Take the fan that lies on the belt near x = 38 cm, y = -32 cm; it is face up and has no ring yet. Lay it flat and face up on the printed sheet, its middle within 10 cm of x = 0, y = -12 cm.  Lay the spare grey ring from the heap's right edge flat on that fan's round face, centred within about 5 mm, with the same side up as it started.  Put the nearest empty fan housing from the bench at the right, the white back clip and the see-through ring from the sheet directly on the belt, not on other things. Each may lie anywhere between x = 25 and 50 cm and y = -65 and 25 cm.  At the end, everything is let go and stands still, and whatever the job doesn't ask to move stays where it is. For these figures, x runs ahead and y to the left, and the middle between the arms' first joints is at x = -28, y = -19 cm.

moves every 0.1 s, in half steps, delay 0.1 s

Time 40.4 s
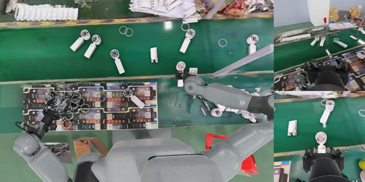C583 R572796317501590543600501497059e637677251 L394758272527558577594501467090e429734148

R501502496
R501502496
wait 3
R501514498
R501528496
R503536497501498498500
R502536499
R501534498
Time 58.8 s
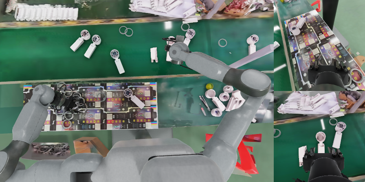C583 R555789358505590543599500489058e613678276 L414793259546586479457501410056e372688195

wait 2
L510500501498498501500
L523500506499496502500
L532498513
L532498513501496498500
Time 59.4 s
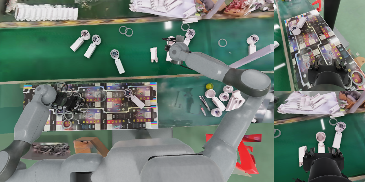C583 R555789358505590543599500489058e613678276 L416794260545587479458499409056e372690195

L530498510
L525496509
L525496509502498501500e500498508
L526498511502496501500e500498508
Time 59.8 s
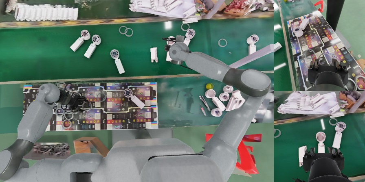C583 R555789358505590543599500489058e613678276 L422793262546586480461500408056e373692196

L528498510500496500500
L530498512501496498500
L530498510501496498500
L530498510
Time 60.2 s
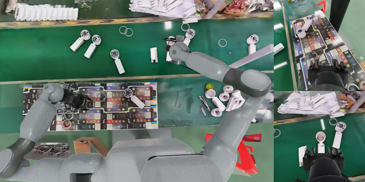C583 R555789358505590543599500489058e613678276 L427793264547586481464500407056e373694197

L530498510500496500500
L528498510
L526498509500496500500
L530498510e499500510
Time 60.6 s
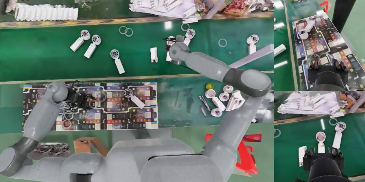C583 R555789358505590543599500489058e613678276 L432793266547586482467499406056e374697198

L530498510502496501500e501500513
L528498510
L528498510501496498500
L532496513
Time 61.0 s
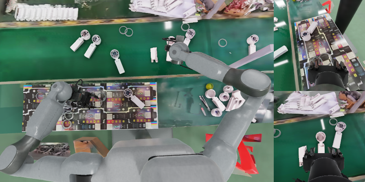C583 R555789358505590543599500489058e613678276 L437793267547587484469499405056e375698199

L530496512500496500500
L530498510
L528498510502496501500
L528498510e501502511
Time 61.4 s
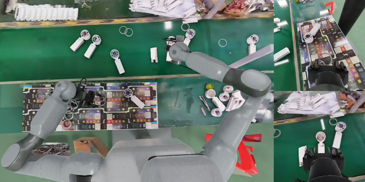C583 R555789358505590543599500489058e613678276 L443793270548586485472499404056e376702201

L530498510501496498500e503504513
L530498510
L530498512500496500500
L530498510500496500500
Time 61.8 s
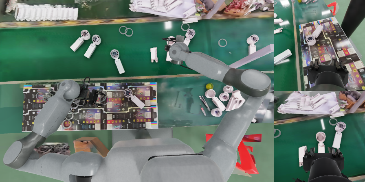C583 R555789358505590543599500489058e613678276 L449793272549586487475499403056e377704203

L530496510501496498500
L528498510502496501500
L528498512
L532496511501496498500
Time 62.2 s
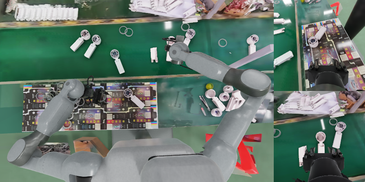C583 R555789358505590543599500489058e613678276 L454793274549587489479499402056e379707205

L530496510e504506516
L528498510500496500500e504504516
L530498512
L532498511502496499500
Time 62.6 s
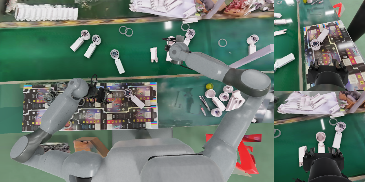C583 R555789358505590543599500489058e613678276 L460793276549586490481499402056e380709208

L530498510
L526498509500496500500
L528498510
L528500510500496500500
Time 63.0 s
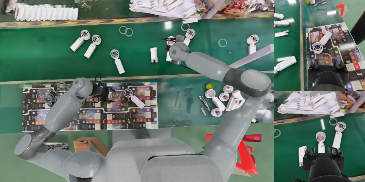C583 R555789358505590543599500489058e613678276 L466793278550586492484500401056e382713210

L530500510
L530500510500496500500
L528500512500496500500
L526500509502496499500e506506514
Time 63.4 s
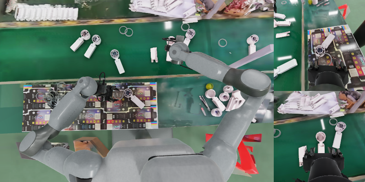C583 R555789358505590543599500489058e613678276 L471793280550586493487499401056e385716212

L524500511502496499500e505504514
L521500506
L519500507500498500500
L516502509
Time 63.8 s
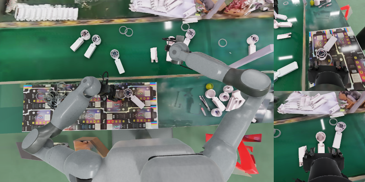C583 R555789358505590543599500489058e613678276 L476793281550586494490500401056e386718215

L514504508500496500500
L515506506
L511506505
L511506505
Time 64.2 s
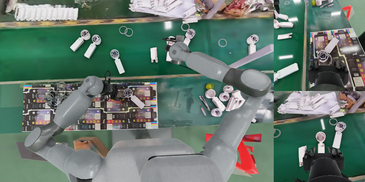C583 R555789358505590543599500489058e613678276 L479794282550586495491499400056e388720216

L509504507502498501500
L509504507
L510504503500498500500
L510504503
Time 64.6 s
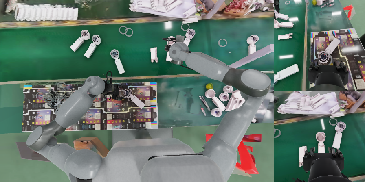C583 R555789358505590543599500489059e613678276 L481795283550586496492500400056e389721217

L509504505
L509504507502498501500
L509504507
L509504505500498500500
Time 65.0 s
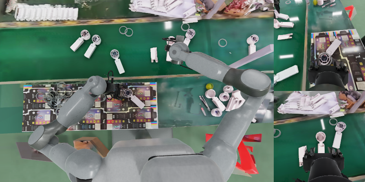C583 R555789358505590543599500489059e613678276 L483796284550586497494500400056e390722218

L510504503
L509504505
L507502506500498500500
L503500505
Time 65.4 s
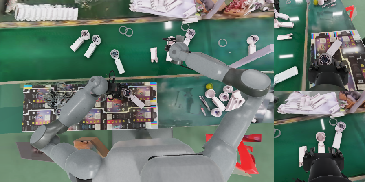C583 R555789358505590543599500489059e613678276 L484797284550586496494499400056e391723218

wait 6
L504502499
L506506500
L504504499
L501504498
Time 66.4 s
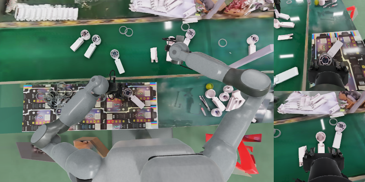C583 R555789358505590543599500489059e613678276 L485797285551586497495499400056e392724219

L501502498502500501524
L501502498502500501524
L501500496500500500518
L499502498500500500505
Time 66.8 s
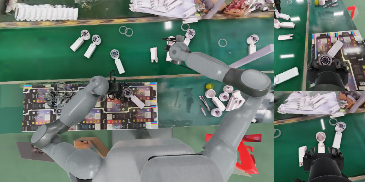C583 R555789358505590543599500489059e613678276 L486797285551586498495500400077e392724218

hold
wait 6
L496476499
L490452497
L481462501500496500500
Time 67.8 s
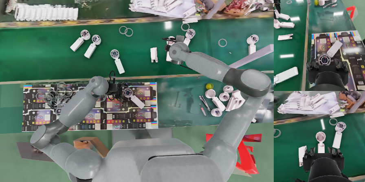C583 R555789358505590543599500489059e613678276 L485795284550586497495500400080e391723218

L475486499500490500500
L472502496500488500500
L472504494500490500500
L472504494500490500500
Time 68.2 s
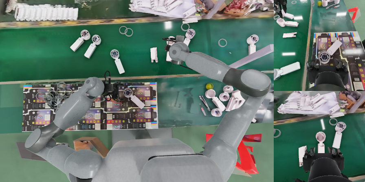C583 R555789358505590543599500489059e613678276 L480792284551586501502500400080e388720214

L471504494498490499500
L478502496498492499500
L480502499500492500500
L476504496500490500500
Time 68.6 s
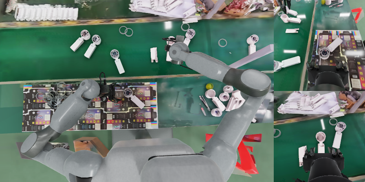C583 R555789358505590543599500489059e613678276 L475792284551586504508500400080e385717210

L471506494499490502500e493494471
L471506494500490500500e493494471
L472506494498490499500
L470506496498490499500
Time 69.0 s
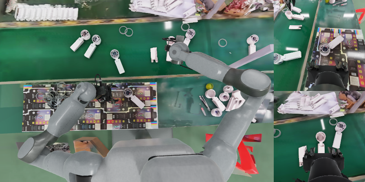C583 R555789358505590543599500489059e613678276 L469793283550586508515500401080e383715205

L476504497500490500500
L472506494499490502500
L475506493500490500500
L470506496500490500500
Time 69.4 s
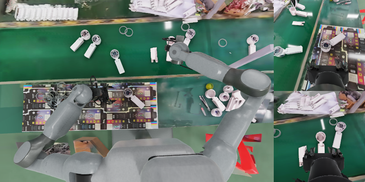C583 R555789358505590543599500489059e613678276 L464794282549586511522500402080e381712200

L471506494498490499500
L470506496500490500500
L470508496500490500500
L474508495498492499500
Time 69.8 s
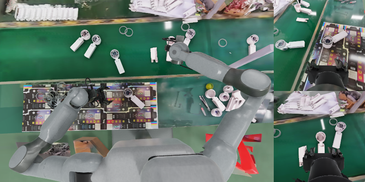C583 R555789358505590543599500489059e613678276 L458795282549586515529500404080e379709197

L476508496499490502500
L474510497499490502500
L473512493498490499500
L472512496500490500500
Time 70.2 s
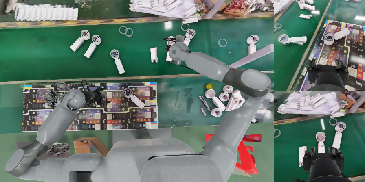C583 R555789358505590543599500489059e613678276 L453797281547586518535500406080e378705194

L472512496500490500500
L478510496498492499500
L478510496498492501500
L482508497500492500500
